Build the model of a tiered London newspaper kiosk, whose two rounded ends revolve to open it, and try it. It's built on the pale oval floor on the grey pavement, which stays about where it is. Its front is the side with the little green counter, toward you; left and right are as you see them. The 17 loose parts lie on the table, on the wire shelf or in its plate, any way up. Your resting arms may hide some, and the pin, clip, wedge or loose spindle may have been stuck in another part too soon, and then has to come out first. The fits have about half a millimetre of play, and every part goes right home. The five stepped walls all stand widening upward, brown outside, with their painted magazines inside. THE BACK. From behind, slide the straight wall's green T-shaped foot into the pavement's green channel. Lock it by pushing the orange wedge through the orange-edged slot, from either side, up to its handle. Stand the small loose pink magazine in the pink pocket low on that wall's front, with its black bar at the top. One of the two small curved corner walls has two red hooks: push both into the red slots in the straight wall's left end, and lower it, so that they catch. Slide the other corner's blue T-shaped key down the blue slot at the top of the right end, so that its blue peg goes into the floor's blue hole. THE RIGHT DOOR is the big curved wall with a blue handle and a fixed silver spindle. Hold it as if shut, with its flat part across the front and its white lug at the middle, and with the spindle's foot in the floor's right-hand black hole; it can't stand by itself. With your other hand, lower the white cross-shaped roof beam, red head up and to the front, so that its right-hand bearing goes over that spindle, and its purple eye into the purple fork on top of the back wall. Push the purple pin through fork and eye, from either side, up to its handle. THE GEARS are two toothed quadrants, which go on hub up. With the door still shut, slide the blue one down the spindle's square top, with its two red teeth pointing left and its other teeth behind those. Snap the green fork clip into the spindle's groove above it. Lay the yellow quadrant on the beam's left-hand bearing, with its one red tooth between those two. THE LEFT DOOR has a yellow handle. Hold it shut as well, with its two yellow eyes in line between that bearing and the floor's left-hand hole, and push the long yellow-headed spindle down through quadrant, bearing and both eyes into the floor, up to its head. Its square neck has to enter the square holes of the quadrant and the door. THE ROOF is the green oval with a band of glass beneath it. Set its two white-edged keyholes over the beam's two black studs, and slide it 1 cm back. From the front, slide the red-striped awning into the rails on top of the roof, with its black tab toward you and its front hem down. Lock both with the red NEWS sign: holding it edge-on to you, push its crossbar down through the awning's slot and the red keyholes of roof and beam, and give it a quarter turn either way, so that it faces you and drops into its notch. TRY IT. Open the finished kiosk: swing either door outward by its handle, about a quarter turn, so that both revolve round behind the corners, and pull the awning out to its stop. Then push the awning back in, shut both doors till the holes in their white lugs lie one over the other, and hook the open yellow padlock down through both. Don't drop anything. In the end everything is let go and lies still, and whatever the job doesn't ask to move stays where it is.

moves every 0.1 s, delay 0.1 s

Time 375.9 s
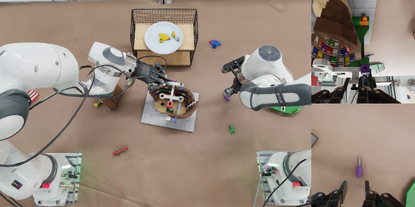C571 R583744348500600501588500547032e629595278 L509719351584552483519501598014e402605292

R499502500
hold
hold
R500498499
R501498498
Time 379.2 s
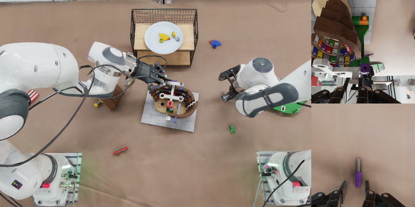C571 R583760346498600502589501546032e622600293 L509719351584552483519500598014e401605292

R498511505
R498510504
R498508502
R498505501
R498501500
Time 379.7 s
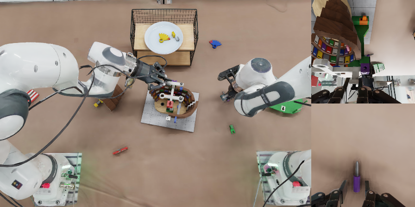C571 R583763348498600502589501545032e620602296 L509719351584552483519500598014e401605292

R499498500
R500497500
R501497499
R502497499
R501497499
R501497499
R501497499
R501497499
R501497499
R501497499
R501497499
R501497499
R502498498
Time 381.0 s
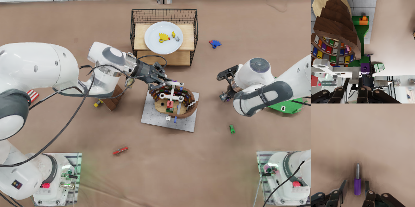C571 R582763348498600502589501546032e620602296 L509719351584552483519500598014e401605292

R502498497
R502499497
R502500497
R502500497
R501500498
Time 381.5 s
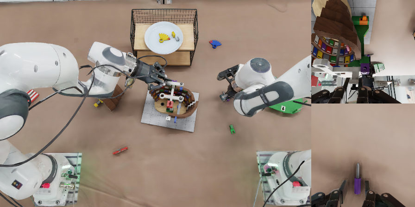C571 R583762348498600502589501546032e620602296 L509719351584552483519500598014e401605292

hold
hold
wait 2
R499501501501501500500
hold
hold
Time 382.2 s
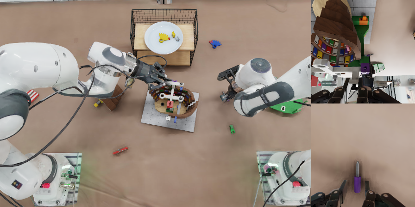C571 R583762347498600502589500545032e620602296 L509719351584552483519500598014e401605292

hold
hold
hold
hold
hold
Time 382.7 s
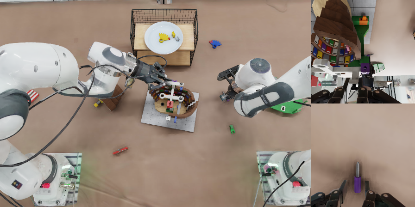C571 R583762348499600503589500545032e620602295 L509719351584552483519500598014e401605292

hold
R500501500500500500467
R500501500500500500467
R500501500500500500469
R500501501500500500485
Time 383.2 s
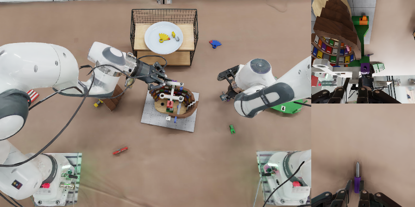C571 R583762348498600503589500545011e620601295 L509719351584552483519500598014e401605292

R500501500500500500489
R500501500500500500489
R500501500500500500489
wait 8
R500494500
R500488500
R498468500499499500490
R497448501
R486439503496493501490
R474437504493488502490
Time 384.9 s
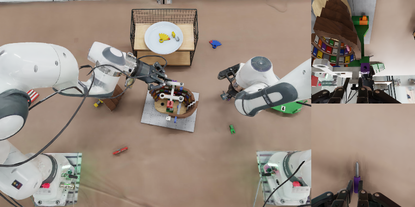C571 R583757348499600502589500545011e622600292 L509719351584552483519500598014e401605292

R463445505491482504490
R456456506489480505490
R452465507487478506490
R450470508486478507490
R448472509486478508490
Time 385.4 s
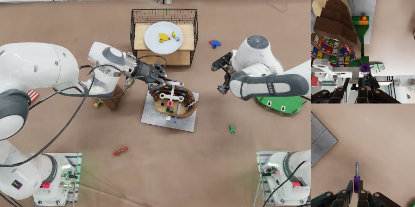C571 R571738349498600491576508564011e625597283 L509719351584552483519500598014e401605292

R446475510486478508490
R444477510485478509490
R443477510485478510490
R442477511485478511490
R442476511485478512490
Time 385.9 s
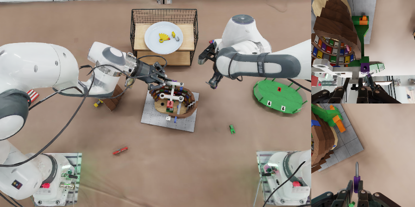C571 R556728352496597476557522579011e621599289 L509719351584552483519500598014e401605292

R441474510485478513490
R441473510485478514490
R441476509485478514490
R442479508485479515490
R451494504487484513490
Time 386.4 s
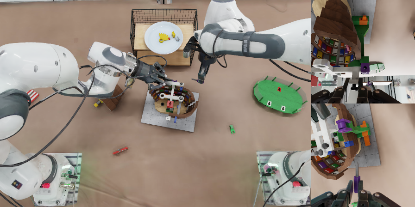C571 R540720354495592462532538587011e615605299 L509719351584552483519500598014e401605292

R461507500489488511490
R472516496491492509490
R479518493492495508490
R483512494494496507490
R483507496496498508490
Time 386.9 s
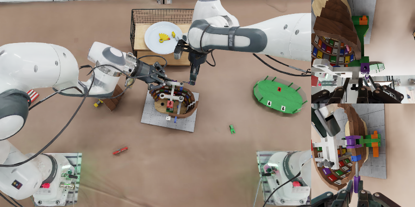C571 R534726353496589455523545586011e610611306 L509719351584552483519500598014e401605292

R483500498497498508490
R484496498497498507490
R486494497496498507490
R486494497496498507490
R486494498496498507490
R486494498496498507490
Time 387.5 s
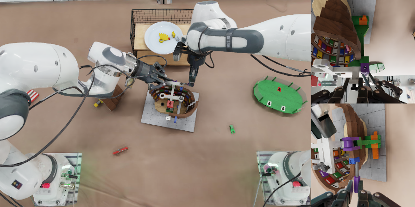C571 R533728353495589455522545586011e609612307 L509719351584552484519500598014e401605292

R489495499497499505490
R493497501498499504490
R496498501
hold
hold
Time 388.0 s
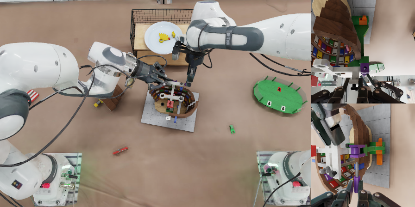C571 R530727352490587453518548586011e609612308 L509719351584552484519500598014e401605292

hold
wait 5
R500500501499499500490
R499500502498497500490
R498501503499497500490
R496502504
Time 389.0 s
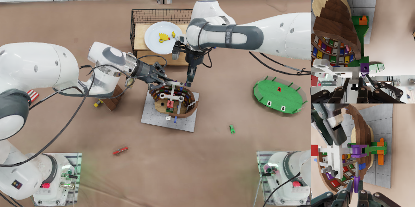C571 R530726352491587451517550585011e609613309 L509719351584552484519500598014e401605292

R496503504
R497503503
R498502502
R499502502
R500502502
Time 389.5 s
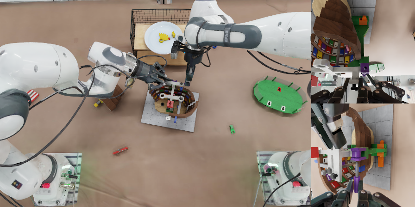C571 R528726353490586450516551585011e608614310 L509719351584552484519500598014e401605292

R500502501
R501502501
R501502501
R501502501
hold
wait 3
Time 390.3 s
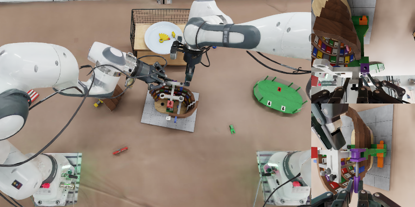C571 R528727353491587451516550585011e608614310 L509719351584552484519500598014e401605292

hold
hold
R501499501499500501490
R501499501499501501490
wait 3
R499498499
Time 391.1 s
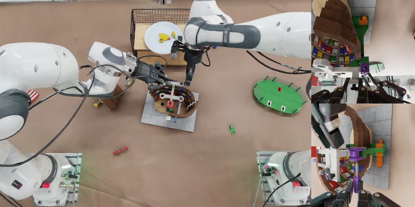C571 R528727353491587451516550585011e608615310 L509719351584552484519500598014e401605292

R498498499
R497498499
R496499500
R496499500
R495499500
R494500500
R494500500
R494500499
R495500498
R495499498
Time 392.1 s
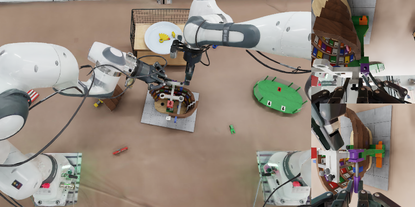C571 R528727354491586451516550585011e608615311 L509719351584552484519500598014e401605292

R495499498
R496499498
R496500499
R496500499
R498500500
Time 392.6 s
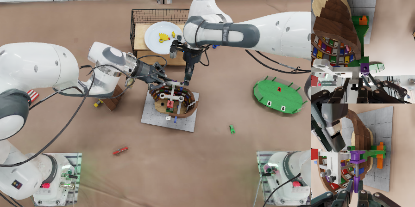C571 R527726353490586450515551585011e607615311 L509719351584552484519500598014e401605292

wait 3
R498500501
R495500502
R493500502
R490500502
R489500503
R488500503
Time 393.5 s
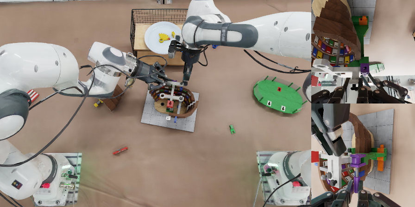C571 R525727353490586450515551585011e607616312 L509719351584552484519500598014e401605292

R488500504
R488500504
R488500504
R489500504
R489500504
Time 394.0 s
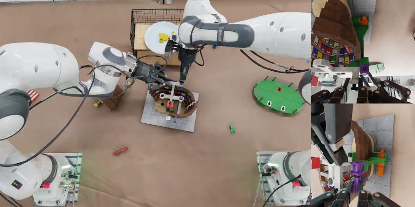C571 R521727354490586450515551584011e605618313 L509719351584552484519500598014e402605293

R489500504
R491499504
R493500504
R493500504
R493500504
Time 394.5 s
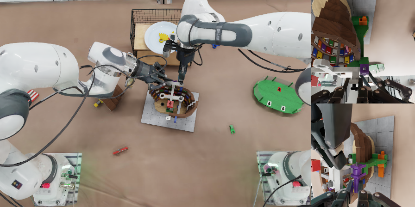C571 R520727354490585449515552584011e604619314 L509719351584552484519500598014e402605293

R493500504
R493500504
R493500504
R493500504
R500500500500500500490
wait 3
R500500500500500500514
R500500500500500500508
R500500500500500500508
hold
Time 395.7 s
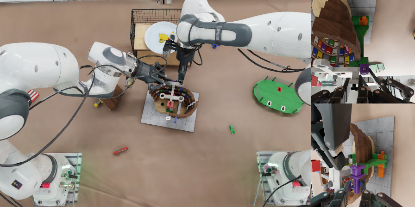C571 R520727354490585449515552584019e604619314 L509719351584552483519500598014e402605293

R501500498
R502500499
R503500499
R503500500
R503500500
R503500499
R503500499
R503500500
R502500500
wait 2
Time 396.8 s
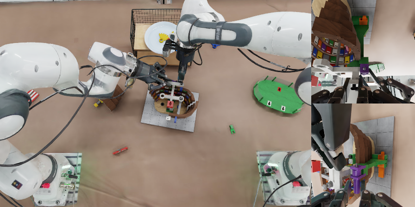C571 R520726354490585448515553584019e604619314 L509719351584552483519500598014e402605292

hold
L500499500500500500523
L500499500500500500523
L500499500500500500523
L499500499500500500514
L498502498
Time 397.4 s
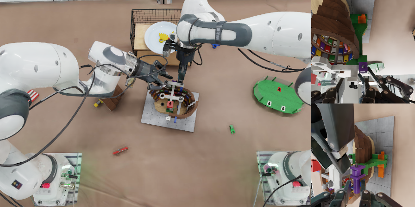C571 R520726354490585448515553584019e604619314 L510718351584551484519500598035e402605292

L497503497
L497503497
L497503497
L497503497
L497503498
L498501499
hold
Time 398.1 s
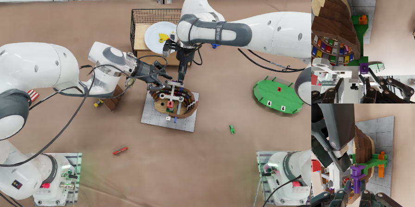C571 R520726354490585448515553584019e604619314 L509719351584552483519500598036e401605292

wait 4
R501497501 L497498501
R501495503 L494496501
R502489506 L489493502
R502484510 L485490502
R504471518 L474484504
R505460525 L465480504
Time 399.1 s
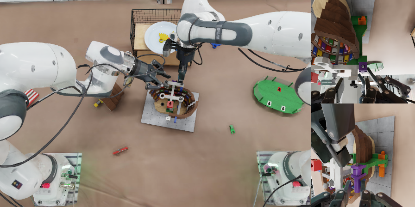C571 R520725355490585448515553583019e605619314 L506716352585551485518500598036e399603291

R508452530502503498500 L455478503503503503500
R511448532503507496500 L449478501505505505500
R514448530505512492508 L446482498510508509500
R516450528506517489508 L445486495514510512500
R520454528507520486509 L446489493516512514500
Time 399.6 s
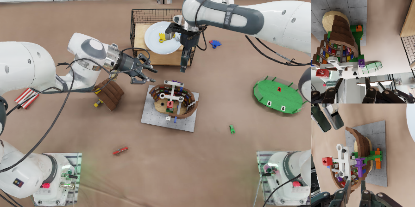C571 R523709364489586450525551582023e607618313 L491710355582555485523493597036e392599284

R523457529507522485500 L446491493518513514500
R527465533507523486500 L446493496519514515500
R529472536507523486500 L445494498520515515500
R531480539508523487508 L445495499520516515500
R532485540507522488507 L445495500520516515500
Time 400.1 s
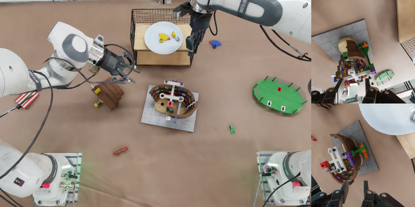C571 R534695377492592461559536572029e610613310 L470706352567572484545477587036e382595272

R532489540507522489508 L445494501520517515500
R532490541508522489500 L445493502520517515500
R532492542508523490506 L445492502519518514500
R532494543509523490505 L445491502518519514500
R532496544509524491505 L445491501516520515500
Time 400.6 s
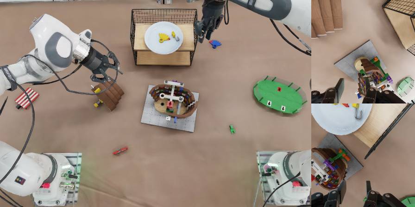C571 R545693390495595470581522555039e612613311 L452704351552585488564470571036e376593262

R532497544509524492500 L445490501515520515500
R532499544509524492500 L445489501514521515500
R532501544509523493500 L445489502513521515500
R531507543509523493500 L445488502512522516500
R529513542509523494500 L445488503512522516500
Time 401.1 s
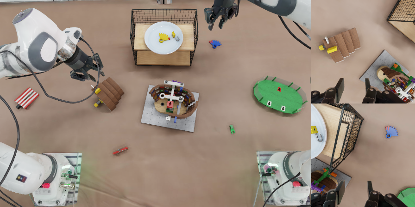C571 R559694406497598482596508525042e614613312 L431702350531595491587475544036e371594252

R525526537508521495500 L445488504511522516500
R521537532508519495500 L445488504510522516500e499504476
R517547526507516496500 L444487504510523517500e500504476
R514551521506514496500 L444487504510523517500
R511552516505512496500 L453488504508519515500
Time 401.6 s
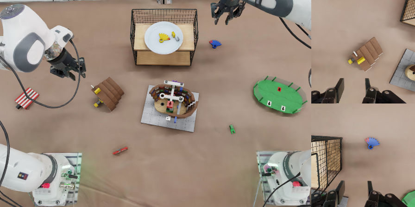C571 R567706417498600491600502501042e614615314 L411699349511599495598490515036e369595244

R510551514505511497500 L463489504507516513500
R508550512505510497500 L476491505506510509500
R508550512505510497500 L486492506505506506500
R508550511505510497500 L491493507504504505500
R507550511505509497500 L493494508504503505500
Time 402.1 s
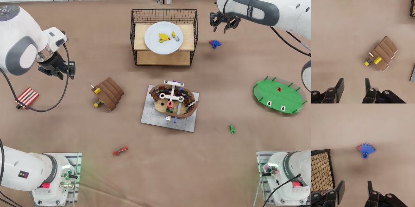C571 R569723420499600494599500488042e613618317 L403698348504600497600496504036e369596240

R507551512505509497500 L493494509503502504500
R507551512505509497500 L493494509503502504500
R505542511505508497500 L495493508503501503500
R504534510504506498500 L497494507503501502500
R502519508503504498500 L500495506
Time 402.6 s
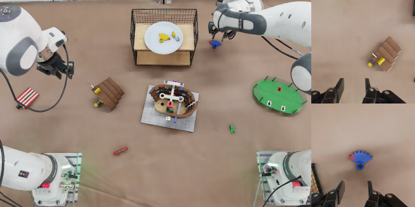C571 R572742422501600498597499476042e610623321 L401697349500600499600500502036e369596239

R501508507503502499500 L501497505
R500501506 L501499503
R500499505 L501501502
R500499504 L501501502
R500499504 L501502501
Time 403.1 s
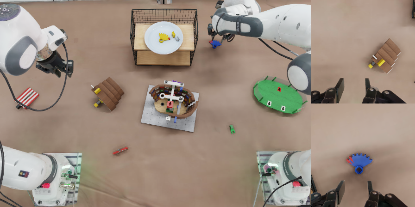C571 R572745423501600500597499474042e609625322 L401696350500600501600500501036e369596239

R500499503 L500502501
hold
hold
hold
hold
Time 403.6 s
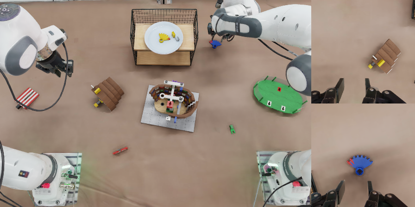C571 R572745424502600501596498474042e608625322 L401696350500600501600500501036e369596239

hold
hold
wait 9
R499506500
R499511500
R499521500499501502500
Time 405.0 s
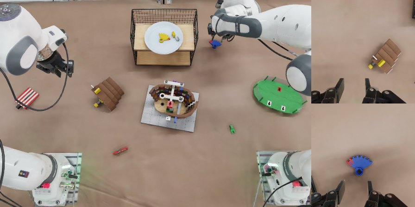C571 R573746424502600501596498474042e608626322 L401696350499600501600500502036e369596239

R498528500
R498531501
R498531501499500503500
R497525502
R497519502
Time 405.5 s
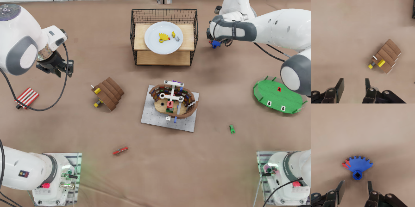C571 R573756423501600501596499471042e607630325 L401696350500600501600500502036e369596239

R497515503
R497513503
R496512504
R496512504
R496510504
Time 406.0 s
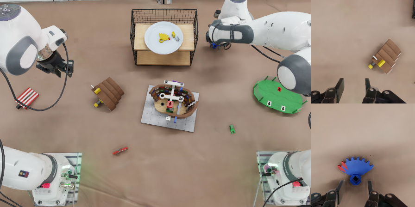C571 R573762423501600500596499471042e606632327 L401696350500600501600500502036e369596239

R497508505500498502500
R497505505500498502500
R496502505500498502500
R496501505499498502500
R496501505499498502500
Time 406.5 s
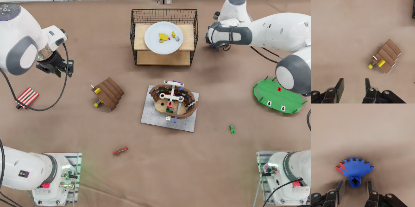C571 R573763423501600501596499471042e606633327 L401696350500600501600500502036e369596239

R496501505499498502500
R497501504
R498501503
hold
hold
hold
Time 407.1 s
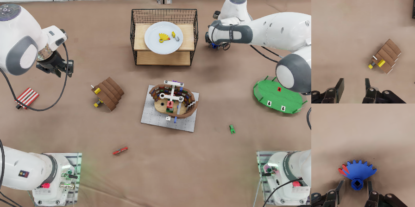C571 R572764424499600500596501472042e607634328 L401696350500600501600500502036e369596239

hold
hold
hold
R501500499500500500460
R501500499500500500460
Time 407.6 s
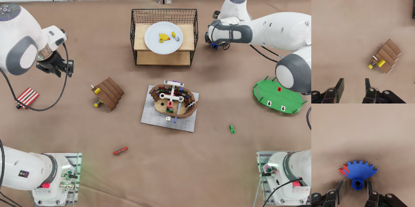C571 R572763424499600500596501473040e607634328 L401696350500600501600500502036e369596239

R500500499500500500460
R500501498500500500475
R500501498500500500479
R500501498500500500479
R500501498500500500479
R500501498
R500501498
R500501498
R500501498
R500501498
R501501498
R500501498
R501501498
R501501498
R501501498
R500501498
R500501498
R500494498
R501487498
R500466497
R500446497
